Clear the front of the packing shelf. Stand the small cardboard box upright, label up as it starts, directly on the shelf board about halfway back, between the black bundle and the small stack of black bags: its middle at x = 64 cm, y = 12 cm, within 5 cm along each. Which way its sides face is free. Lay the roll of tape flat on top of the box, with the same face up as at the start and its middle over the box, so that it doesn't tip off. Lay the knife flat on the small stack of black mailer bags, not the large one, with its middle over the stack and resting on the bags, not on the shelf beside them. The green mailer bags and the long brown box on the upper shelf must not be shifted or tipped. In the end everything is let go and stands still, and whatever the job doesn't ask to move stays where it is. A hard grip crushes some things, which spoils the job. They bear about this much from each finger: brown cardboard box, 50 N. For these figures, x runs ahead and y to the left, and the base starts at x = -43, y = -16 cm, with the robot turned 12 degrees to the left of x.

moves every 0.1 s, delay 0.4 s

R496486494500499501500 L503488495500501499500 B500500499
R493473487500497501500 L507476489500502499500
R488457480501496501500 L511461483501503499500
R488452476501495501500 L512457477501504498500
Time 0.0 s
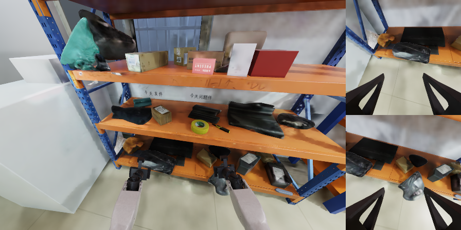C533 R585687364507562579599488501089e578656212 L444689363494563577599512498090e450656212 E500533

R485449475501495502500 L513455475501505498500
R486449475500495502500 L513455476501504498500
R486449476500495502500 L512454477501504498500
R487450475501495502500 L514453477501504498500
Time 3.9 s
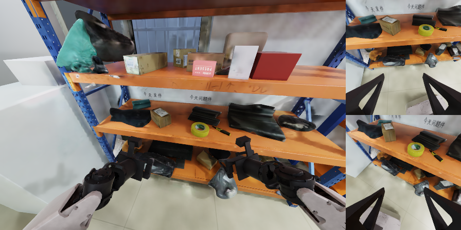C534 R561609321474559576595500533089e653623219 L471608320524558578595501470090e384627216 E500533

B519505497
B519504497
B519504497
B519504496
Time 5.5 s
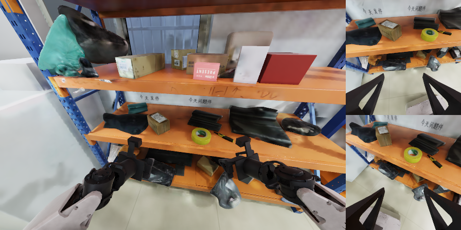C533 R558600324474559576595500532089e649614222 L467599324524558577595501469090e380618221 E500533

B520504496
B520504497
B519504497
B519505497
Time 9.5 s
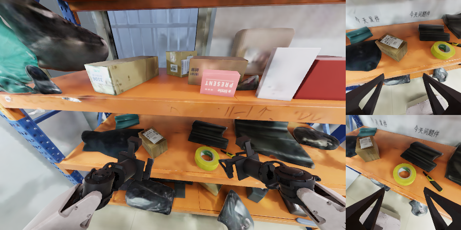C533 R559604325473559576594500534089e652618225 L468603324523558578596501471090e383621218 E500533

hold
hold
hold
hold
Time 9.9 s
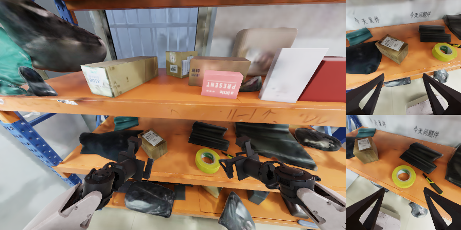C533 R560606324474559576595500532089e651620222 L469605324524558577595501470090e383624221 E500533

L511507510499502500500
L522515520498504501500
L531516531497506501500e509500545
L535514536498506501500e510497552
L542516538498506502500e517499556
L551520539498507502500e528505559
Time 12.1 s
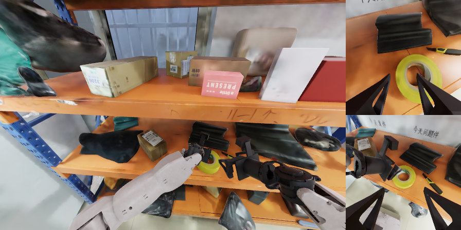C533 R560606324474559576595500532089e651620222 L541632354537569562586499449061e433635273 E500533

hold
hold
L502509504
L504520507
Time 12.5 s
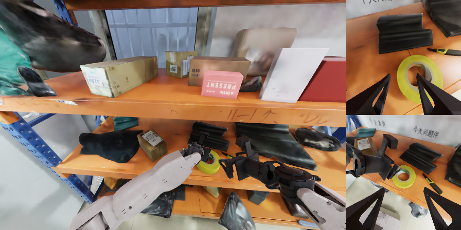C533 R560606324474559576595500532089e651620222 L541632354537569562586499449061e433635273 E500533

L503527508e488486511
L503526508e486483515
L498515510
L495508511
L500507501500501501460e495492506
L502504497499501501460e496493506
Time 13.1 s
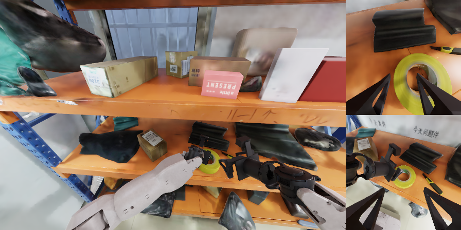C533 R560606324474559576595500532089e651620222 L543641355537570561586499449061e431634274 E500533

L499499501500500501460
L498500502500500501461
L498500501500500500461
L498500501500500500462
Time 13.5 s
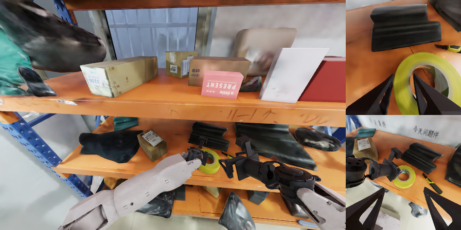C533 R560606324474559576595500532089e651620222 L543644358537569563586500449043e428631277 E500533

L498488501
L498475501
L499460502
L504445502e496472527
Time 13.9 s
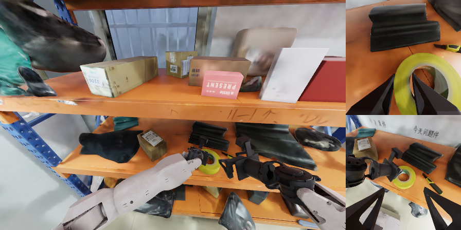C533 R560606324474559576595500532089e651620222 L543644358538569562586499449040e427629278 E500533

L508435503503501497463e481434544
L507430504503501497463e461364577
L501432506503499498463e463358573
R499499499 L497432508503498498490e467356569
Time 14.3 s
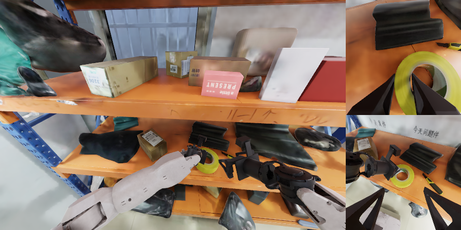C533 R560606324474559576595500532089e651619222 L540640357533572560587502450038e427627280 E500533

L495442508503498499490e471374557
L493449507502498499490e476390547
L492454508502497499490e480406538
L492459509503497499490e484422529
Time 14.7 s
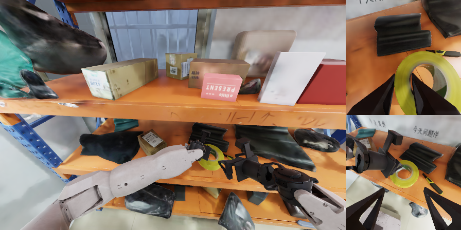C534 R558607324474559576595500533089e650619221 L541630356536571560586500448038e421612289 E500533

L493465509503497499490e488439521
L495470508503498498490e491456514
L499475507503499498490e495474508
L503480505503500498490
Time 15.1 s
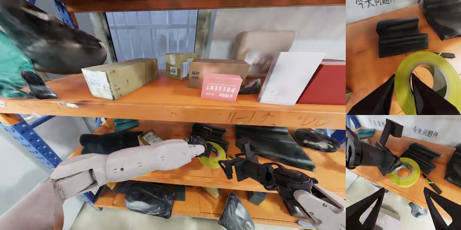C534 R558607324474559577595500532089e650619221 L541624356536572559586500448038e417595298 E500533

L505488500
L506490499
L506489499501501498490
L506489499501501497490
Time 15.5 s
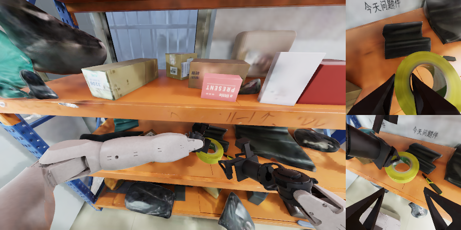C534 R558607324474559577595500532089e650619221 L538619358534571562587501451038e414584302 E500533

L506490500
L504492501
L501495501
L500497501
L500497501
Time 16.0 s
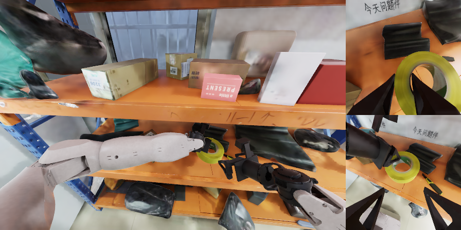C534 R558607324474559577595500532089e650619221 L539617357535570561587500450038e414584302 E500533

L500498501
hold
hold
hold
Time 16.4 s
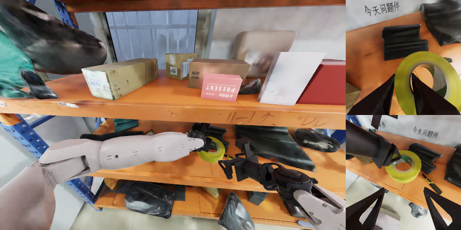C534 R558607324474559577595500532089e650619221 L540617358536570562587500450038e413583302 E500533

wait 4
L484497504
L469496508
L450495513
L441495517501497502490e455480478
L440497516500495501490e458481477
L442497516500493501490
L444499514500492501490
L445501512500492500490
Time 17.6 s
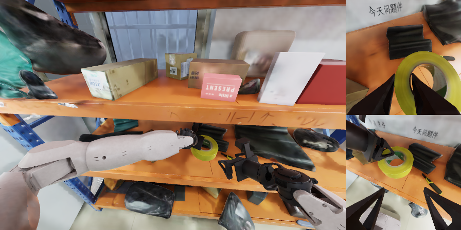C534 R558607324474559577595500532089e650619221 L525615361537570562586499450038e403580296 E500533

L444501512500492500490
L443501513500492500490
L442503514499492500490
L443504513499492500490
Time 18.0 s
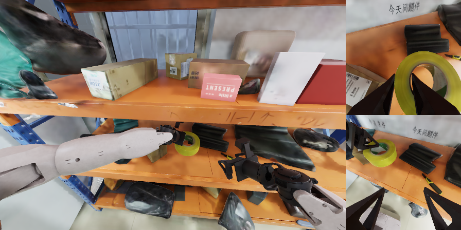C534 R558607324474559577595500532089e650619221 L506615366531570565590500457038e390576288 E500533

L443504513499491501490
L442503513499491501490
L443503512499492500490
L443503512499492500490e483500474
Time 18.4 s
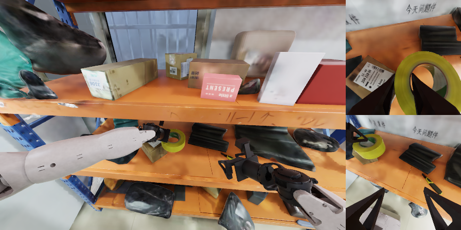C534 R558607324474559577595500532089e650619221 L485614371525569568594499466038e379573277 E500533

L453506510499493500490e488503480
L465512506499494500490
L483519500498497500490
L497520498
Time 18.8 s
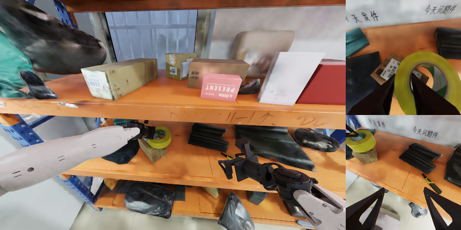C534 R558607324474559577595500532089e650619221 L461614377516569570597500478038e372571267 E500533

L502513498
L501507498
L500502499
L500502499
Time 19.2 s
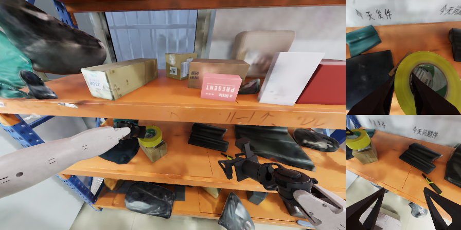C534 R558607324474559577595500532089e650619221 L451618379512569571599500483038e369572263 E500533

L500502499
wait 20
R509507507498495499500 L500501499500500500523
R518515514497490499500 L500502500500500500523
R535525524496488495491e548424496 L499489498503500500521
R539531526495486494491e549411503 L498478494506500500500
R540535528494481494489e544408510 L497472492507500499500
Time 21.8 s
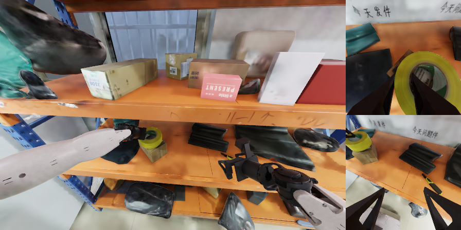C534 R558607324471559576594501535089e651617221 L451620379512569571599499483038e369573263 E500533

R550537536495478493494e536415514 L493472494507499500500
R559543541494476492491e526431517 L481489499504505500491
R564543544494475492494e516453520 L471505503502512500491
R566540545494475492491e506476523 L453516507500514502481
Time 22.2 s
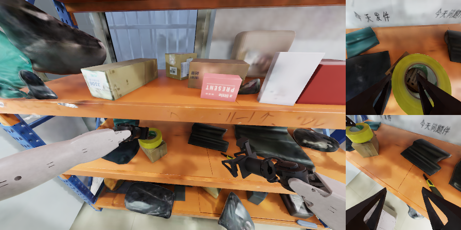C534 R564615330462562569588502547078e662602220 L453615377514565574598499482060e368572261 E500533

R551527534496482494494e502487518 L460514505499507502487
R549526534495482495500e497501522 L461514505500508501494
R543522531496484495500 L466516505500515500487
R530511524498490497500e494508517 L466515505500509502487
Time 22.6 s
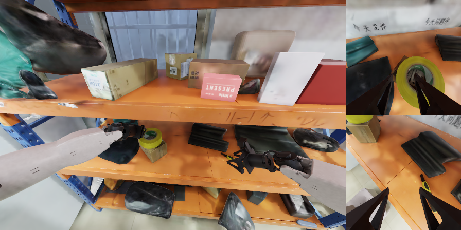C534 R578628341451569553574500568066e668586224 L447612378529560575594498465043e364569254 E500533

R523510522499491498500e493511517 L456516507500508502494
R510503515500495500500 L460517505500516500488
R501498508 L449522509500517501487e501507499
R496493503 L451519509500513501484e503508502
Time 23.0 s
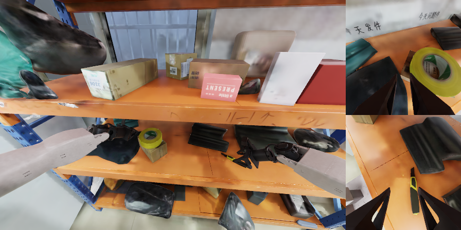C534 R590637348446574541561501579063e668585229 L436617380539559570588499452026e362568248 E500533

R497497501 L461519506500512500493
R497497501 L479517502499506501500
R497497501 L493508501
R498498500
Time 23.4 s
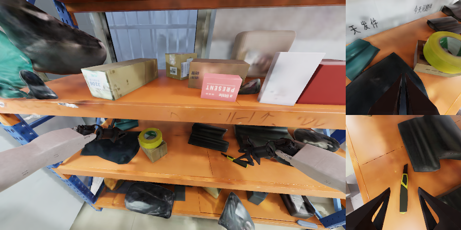C534 R595640352445575537556501583063e666588233 L421622382554558561575500434004e361569247 E500533

R499498500
R499498500
R499498500 L498499500
hold
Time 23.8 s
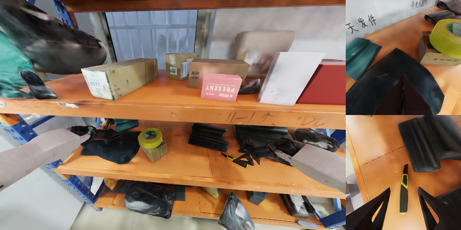C534 R594640352444575536556501583063e666588233 L414627383558559556569501428000e362571248 E500533

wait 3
R498509503
R495519505500502500500
R493525505
R493525503499502500500
R497521502
R500516502
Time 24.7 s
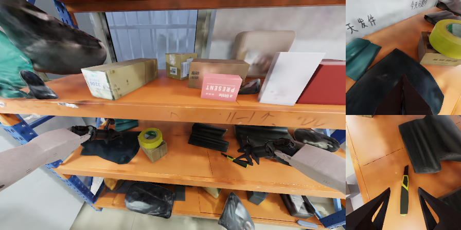C534 R593640353444574537556501583063e666590233 L414627383558559556569500428000e362571248 E500533

R502509501500500500460
R502504500500500500460
R502502500500500499460
R502502500500501499472
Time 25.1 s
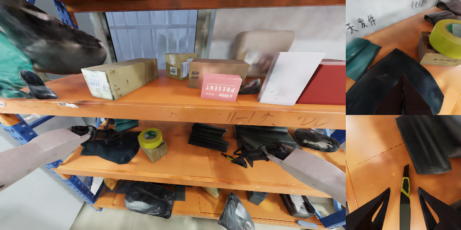C534 R590649354445574538558501582063e663596234 L414627383558559556569500428000e362571248 E500533

R502501499500500500480
R501501499500500500480
R501501499499500500481
R501488499
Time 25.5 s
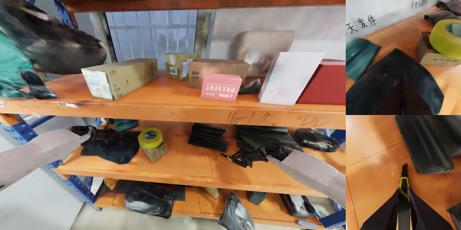C534 R591650355445574539558500582020e662597234 L414627383558559556569500428000e362571248 E500533

R501474500
R501466500
R501460503
R501472503
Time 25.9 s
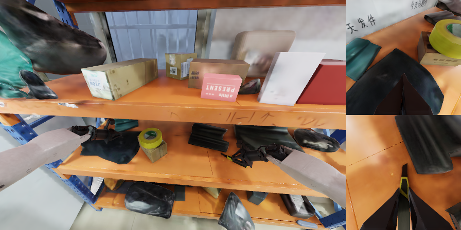C534 R591650355445574539558500581020e662596234 L414627383558559556569500428000e362571248 E500533

R500487501
R498495500
R498495500
R498495500
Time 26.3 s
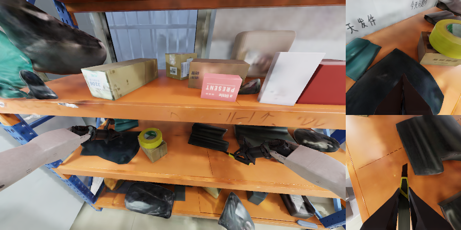C534 R591641355445574538558501581020e664593234 L414627383558559556569500428000e362571248 E500533

R498495500
R498496500
R499496500
R500497500
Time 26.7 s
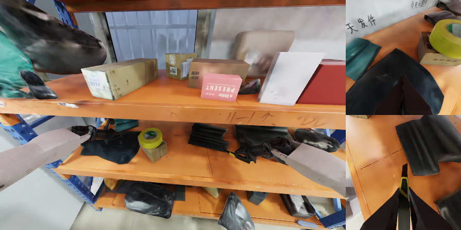C534 R592640355446575538558501581020e664592234 L414627383558559556569500428000e362571248 E500533

R500497500
hold
hold
hold
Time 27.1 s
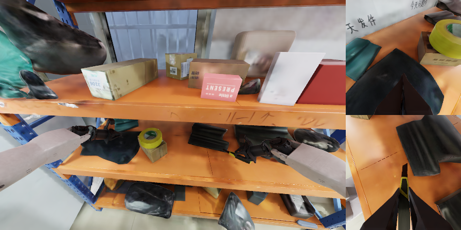C534 R591639355445574538558501581020e664592235 L414627383558559556569500428000e362571248 E500533

hold
R496499514
R492498527500501499490
R486495545
R480493551502501502490
R480492557501502502490
R480492558
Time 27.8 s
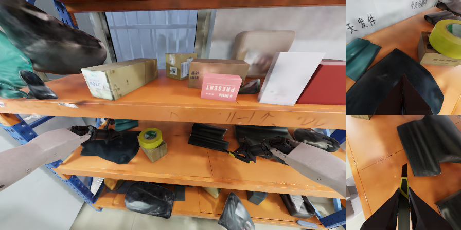C534 R591640358446575538558501581020e662595239 L414627383558559556569500428000e362571248 E500533

R480490559
R480490560502501500490
R480490560502502500490
R478490558
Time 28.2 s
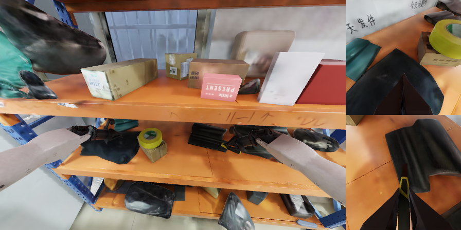C534 R585640374446575538559501580020e653603252 L414627383558559556569500428000e362571248 E500533

R478491555
R480491553501501501490
R484491544
R485493535
